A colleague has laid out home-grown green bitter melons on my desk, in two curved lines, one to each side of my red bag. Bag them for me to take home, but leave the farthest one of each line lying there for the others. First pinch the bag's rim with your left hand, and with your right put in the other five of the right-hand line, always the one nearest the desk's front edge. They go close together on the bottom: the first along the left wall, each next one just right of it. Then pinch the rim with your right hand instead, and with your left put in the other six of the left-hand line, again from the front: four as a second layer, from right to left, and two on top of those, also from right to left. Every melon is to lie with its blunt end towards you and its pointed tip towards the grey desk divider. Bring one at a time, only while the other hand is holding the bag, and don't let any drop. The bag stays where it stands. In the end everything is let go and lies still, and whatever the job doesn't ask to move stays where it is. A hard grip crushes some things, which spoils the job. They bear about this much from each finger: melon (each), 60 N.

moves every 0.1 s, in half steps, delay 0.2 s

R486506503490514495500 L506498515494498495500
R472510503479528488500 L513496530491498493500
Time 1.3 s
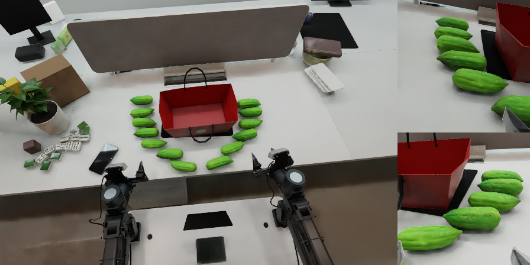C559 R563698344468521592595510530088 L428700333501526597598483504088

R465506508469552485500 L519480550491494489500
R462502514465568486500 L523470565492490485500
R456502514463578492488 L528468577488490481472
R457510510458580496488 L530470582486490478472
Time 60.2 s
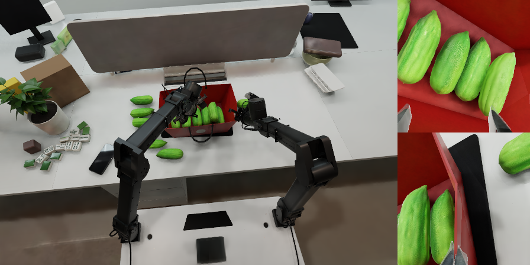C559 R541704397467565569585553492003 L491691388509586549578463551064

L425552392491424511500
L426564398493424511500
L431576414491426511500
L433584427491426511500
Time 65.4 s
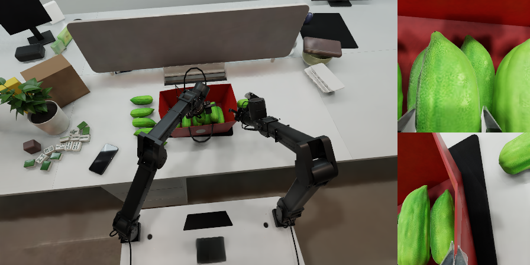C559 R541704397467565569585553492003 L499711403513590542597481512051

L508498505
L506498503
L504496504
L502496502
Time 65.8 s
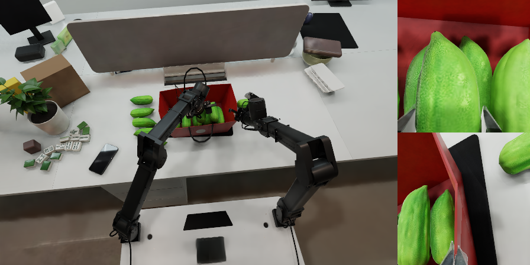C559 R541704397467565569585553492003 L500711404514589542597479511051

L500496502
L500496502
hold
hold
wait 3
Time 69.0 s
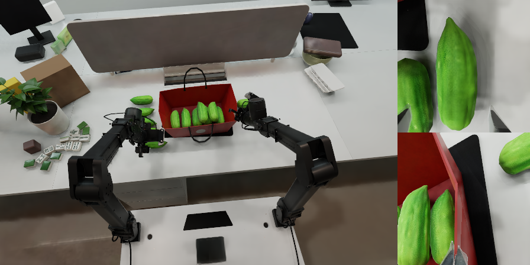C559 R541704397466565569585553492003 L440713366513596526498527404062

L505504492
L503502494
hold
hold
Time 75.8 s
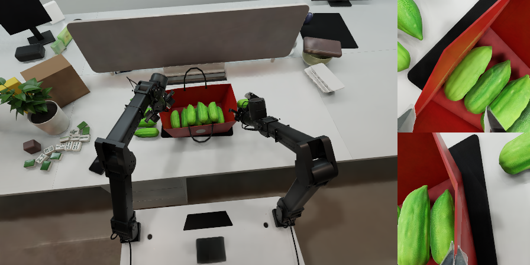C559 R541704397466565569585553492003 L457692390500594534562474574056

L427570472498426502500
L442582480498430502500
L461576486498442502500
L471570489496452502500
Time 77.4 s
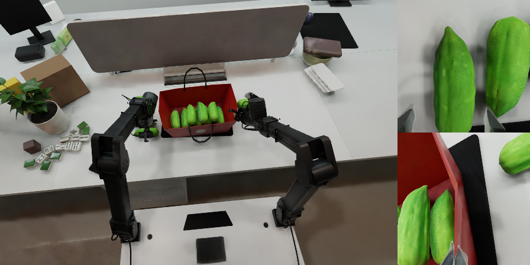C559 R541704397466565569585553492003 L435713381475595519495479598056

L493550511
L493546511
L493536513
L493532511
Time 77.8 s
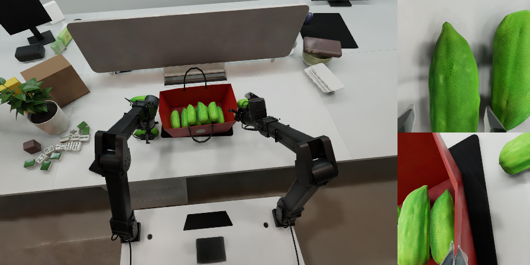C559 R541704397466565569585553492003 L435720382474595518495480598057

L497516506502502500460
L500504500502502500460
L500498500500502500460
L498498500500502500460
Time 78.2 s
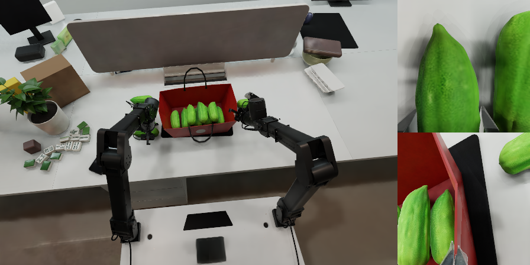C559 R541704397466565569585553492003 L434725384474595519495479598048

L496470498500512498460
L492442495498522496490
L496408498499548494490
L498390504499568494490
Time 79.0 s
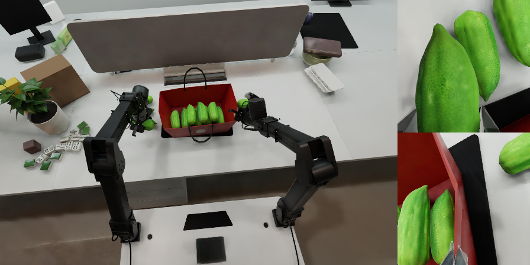C559 R541704397466565569585553492003 L434703385486596525536482592048

L594456524493584507490
L605480531495580510490
L611524534497576508490
L607554533499572506490
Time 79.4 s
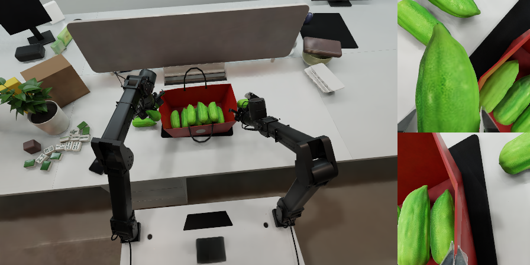C559 R541704397466565569585553492003 L449690391495596527578487562048

L589570531502560504490
L577574532504550500490
L554564526504534498490
L538554522504522496490
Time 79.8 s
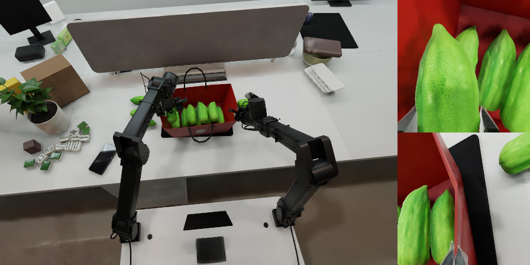C559 R541704397466565569585553492003 L467701396501597524597493525048

L522536518506512497490
L514526518507506495490
L511510513504504496490
L505502511
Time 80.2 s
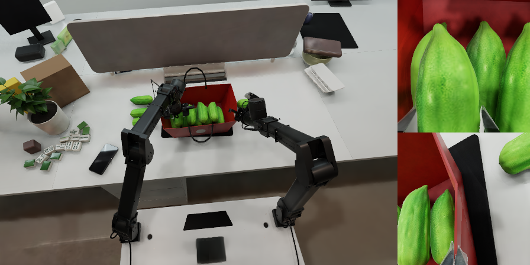C559 R541704397466565569585553492003 L473712398504597524599493513048

L500502504
hold
hold
L498500504
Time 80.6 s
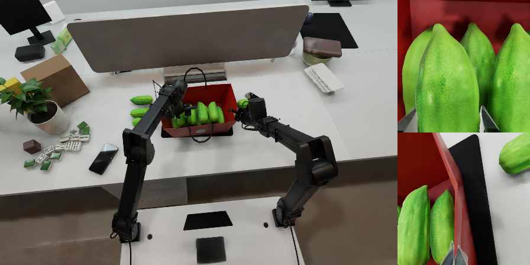C559 R541704397466565569585553492003 L475713399505597526599492511048

L496500504
L496500502
L496500502
L496500502
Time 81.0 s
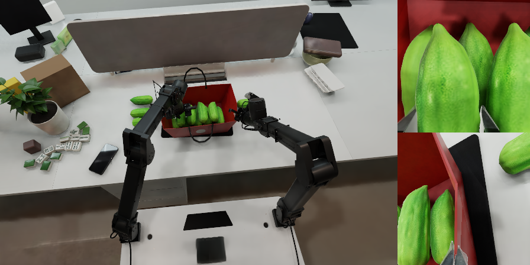C559 R541704397466565569585553492003 L475713399506596526599491510048

L496500502
L496500502
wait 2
L498498502500500500514
L498498502500500500505
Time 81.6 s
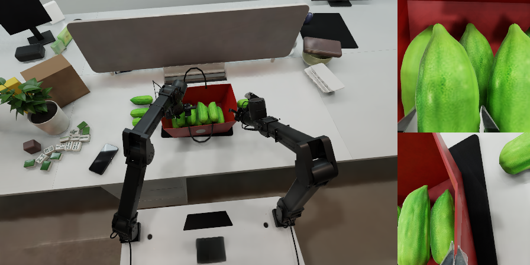C559 R541704397466565569585553492003 L475713399506596526599491510048

L496478496
L503456488500506500500
L488432485504528502507
L470414481506550505507
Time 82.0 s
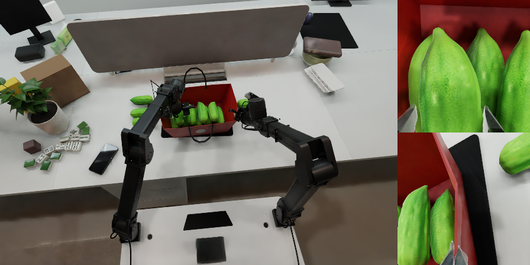C559 R541704397466565569585553492003 L472712400504597526599493511054

L454414483510570503500
L441430486512580503500
L435452489512588501500
L432464495514592499500
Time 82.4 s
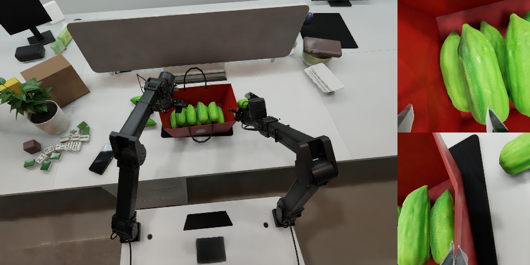C559 R541704397466565569585553492003 L463698397508596528598498481060

L432488497516592498500
L428506496519592496500
L436530501521592494500
L441546502523592494500
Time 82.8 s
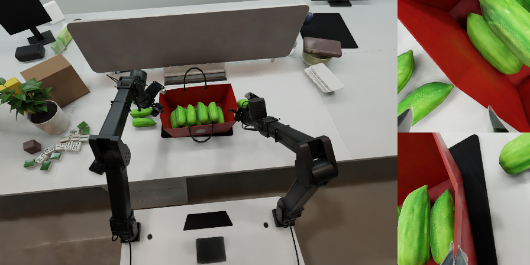C559 R541704397466565569585553492003 L444695396519594527576503435060

L449560505523588492500
L455570505523584490500
L472558503519572488500
L479542504518560486500
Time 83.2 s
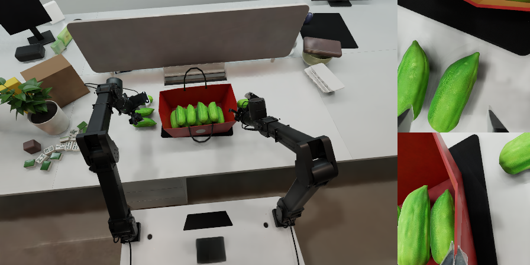C559 R541704397466565569585553492003 L427706396532592523534511407060

L502514504511538487500
L520498502505520488500
L528488501503508488500
L528490501503504488500
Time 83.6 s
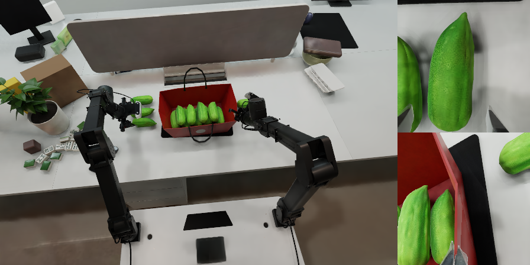C559 R541704397466565569585553492003 L419715397540590518505517402060

L524492501501502490500
L524486504503502490500
L518488504503502492500
L510492501
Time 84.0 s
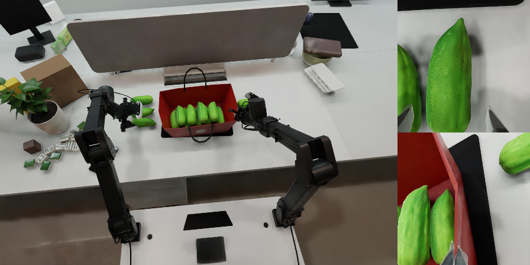C559 R541704397466565569585553492003 L421715396542589517504517402060

L504496500
hold
hold
hold
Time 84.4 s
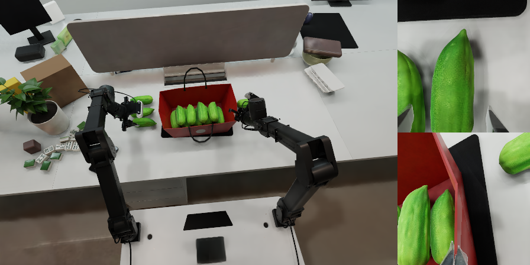C559 R541704397466565569585553492003 L423714397545588518504518402060

L508518505
L515538508502502500500
L519548512
L515546514
L509544513
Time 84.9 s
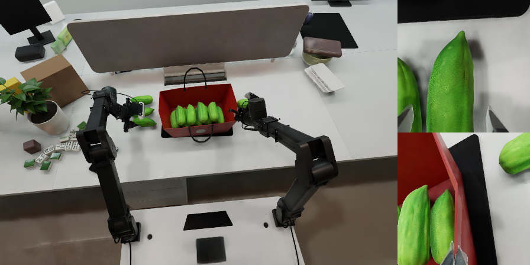C559 R541704397466565569585553492003 L425717397545587518502519402060

L507544509
L504526504498500500460
L500510500498500500460
L498504500498500500460
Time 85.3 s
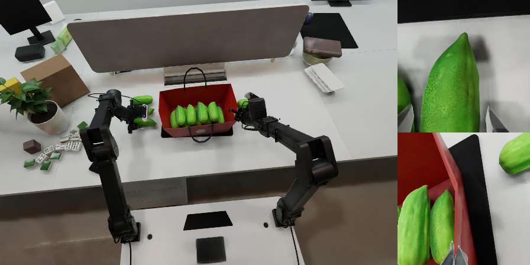C559 R541704397466565569585553492003 L427723399545587519502520402053

L500504500500500500460
L494476497498490498460
L489446493496480498490
L491406487493458493490
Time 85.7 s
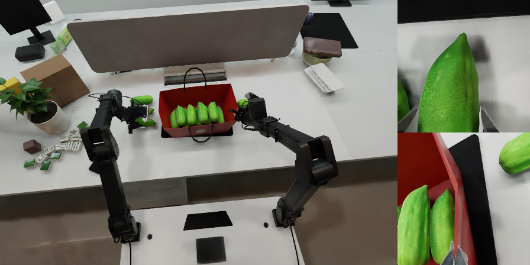C559 R541704397466565569585553492003 L427723399545587518503519402047

L491384487491440489490
L515388488489428487490
L539398490490424485490
L575420498489424487490
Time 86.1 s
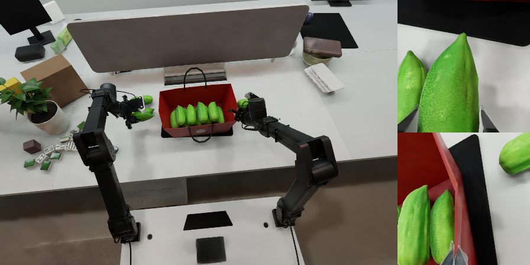C559 R541704397466565569585553492003 L426706396543586527529514405047

L600436506491426489490
L613462512491426491490
L615478518491424493490
L614494522493424493490
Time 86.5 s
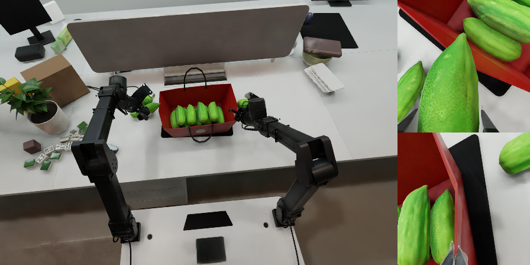C559 R541704397466565569585553492003 L442691394534586538568505427047

L616504524495426491490
L614520528495426491490
L614528528495426491490
L602528523497432492490
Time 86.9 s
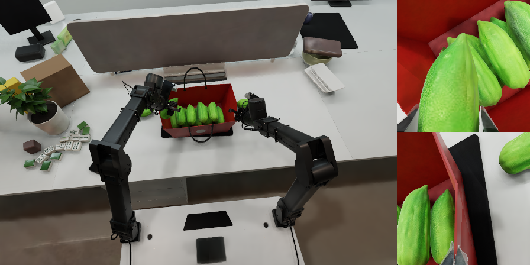C559 R541704397466565569585553492003 L468690396521588543592497461047

L590528520499436492490
L560530520500450496490
L536532522502462498490
L512530521504478502490
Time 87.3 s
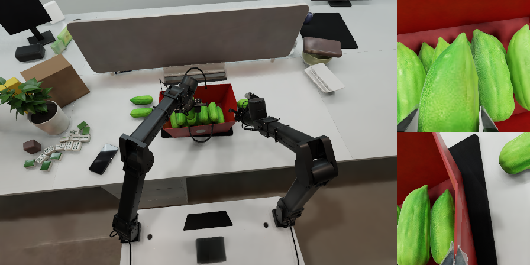C559 R541704397466565569585553492003 L490696398510589545599490497047

L496526524506486503490
L490512521506492505490
L492502519508494503490
L490502515506494505490
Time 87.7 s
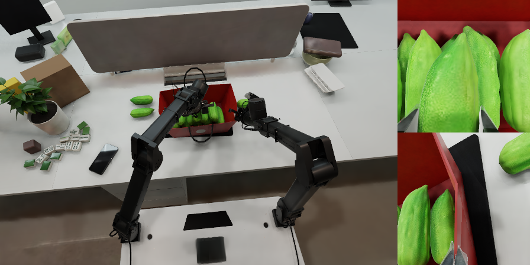C559 R541704397466565569585553492003 L495702399507590544599489507047

L491502513506494505490
L489502511506494505490
L489502513505496507490
L489502509503496506490
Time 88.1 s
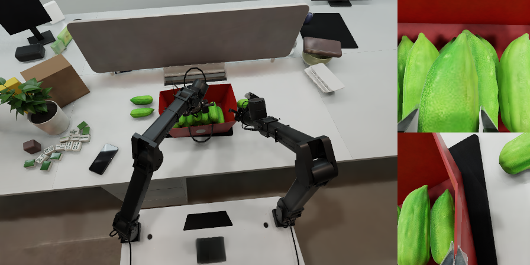C559 R541704397466565569585553492003 L495702400507589545599488508047

L489502507
L494502503
L494502501
L494502501
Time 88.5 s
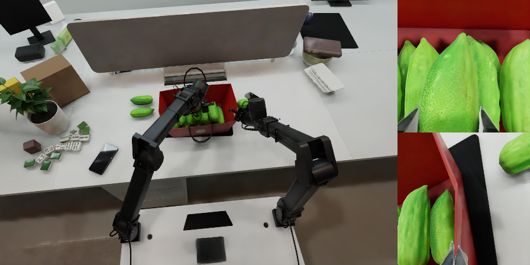C559 R541704397466565569585553492003 L495702401505588547599489509047

L496502500
L496502500
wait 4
L498500500500500500514
L498500500500500500505
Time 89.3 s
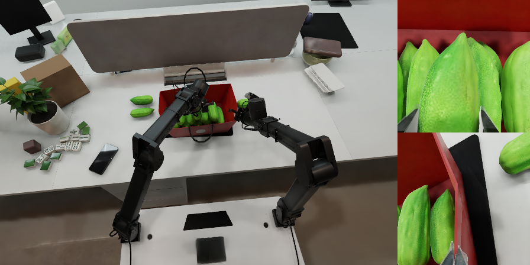C559 R541704397466565569585553492003 L494702401504588547599490509047

L495482493500502500500
L497462486500506498500
L473444485496522500507
L455434491496538502507
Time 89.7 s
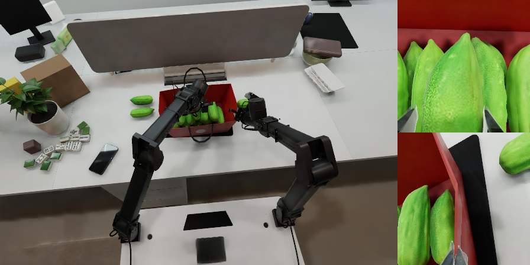C559 R541704397466565569585553492003 L493702401503589546599492510053

L428444498491556505506
L416456499491570507500
L408476496491578511505
L408486496494580515500
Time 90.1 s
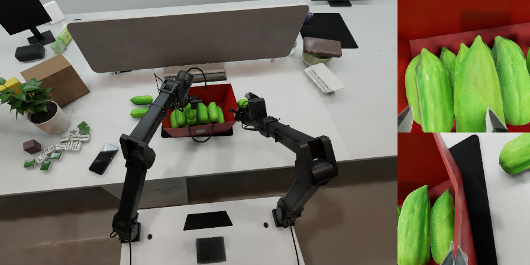C559 R541704397466565569585553492003 L479693401507591541599497489060

L408490498500580516500
L410492499502580516500
L411502505505580515500
L414512511506578515500
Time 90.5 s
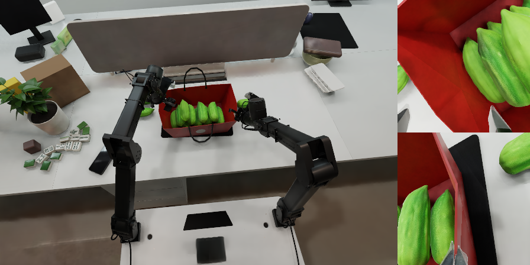C559 R541704397466565569585553492003 L454692401509595531586508449064

L423534524506578515500
L430556533506576515500
L442570536509572513500
L451570541513568511500
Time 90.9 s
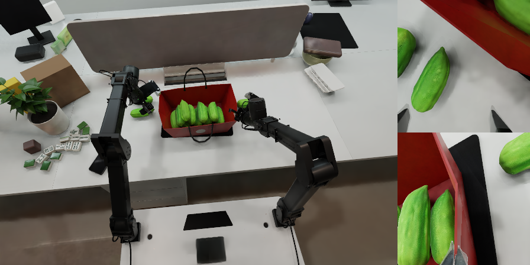C559 R541704397466565569585553492003 L433698404508596527554518418064

L470558541515558506500
L480548536514548503500
L501522526510532497500
L518502518509518493500
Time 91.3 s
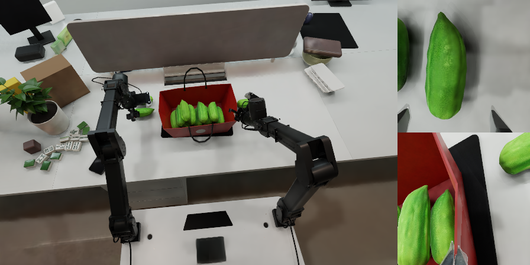C559 R541704397466565569585553492003 L419712409507596526521524405064

L529490513507510491500
L527488511507508491500
L527490509505506490500
L527490509505506490500
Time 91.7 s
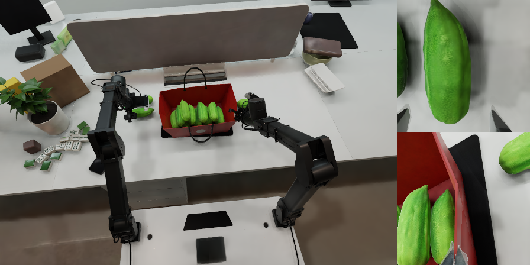C559 R541704397466565569585553492003 L416715410507596527513526404064

L519490508505504492500
L512494505
L504496502
L502496500
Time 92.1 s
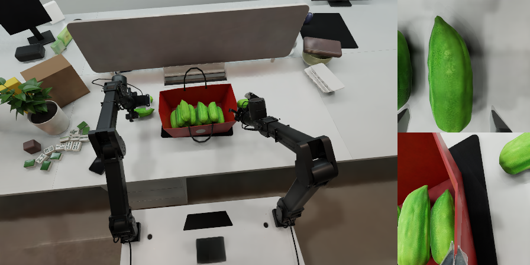C559 R541704397466565569585553492003 L419714411512595528512527404064

L500494500
hold
hold
hold
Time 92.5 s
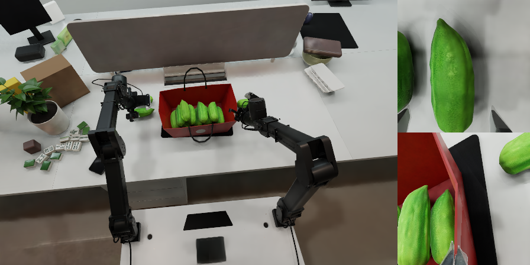C559 R541704397466565569585553492003 L420714411512595529512527405064

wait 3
L515484494496488496500
L530468485495476491500
L551444475492458485500
L562430468490446481500
L568432467488436479500
L572436467488432477500
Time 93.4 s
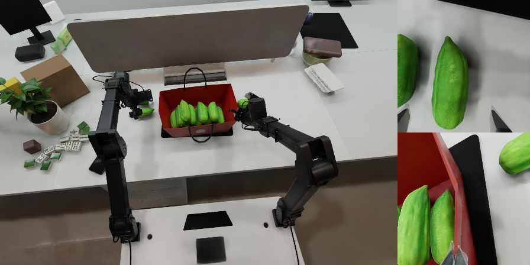C559 R541704397466565569585553492003 L427705409514595528529524407064

L579452472490430477500
L585462475492428477500
L590478481494426477500
L594486488498424478500
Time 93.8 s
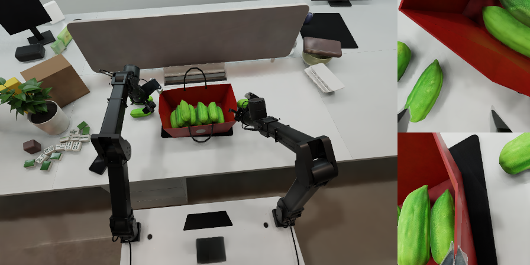C559 R541704397466565569585553492003 L442693403516594529565512425064

L596494490502424480500
L595498492506422481500
L593500496508426483500
L587504499510428485500
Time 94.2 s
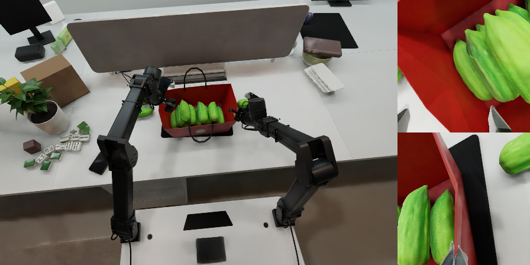C559 R541704397466565569585553492003 L462690398515593535592500460064

L568510499509438489500
L552516501509446493500
L524514504506466497500
L501514508502482500500
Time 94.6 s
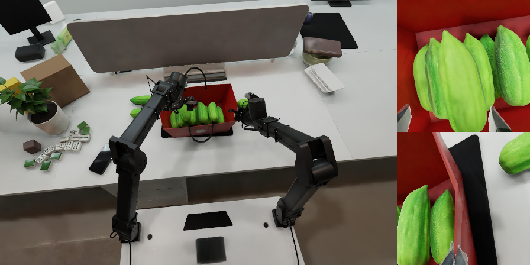C559 R541704397466565569585553492003 L480690396509590543600492496064

L491510509502492504500
L489510509502494504500
L491510507502496504500
L493510507
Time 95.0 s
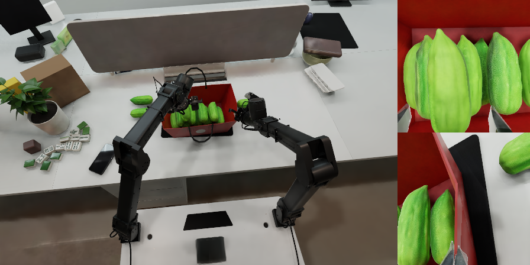C559 R541704397466565569585553492003 L482690396506589545599490506064

L497508506
L498506502
hold
hold
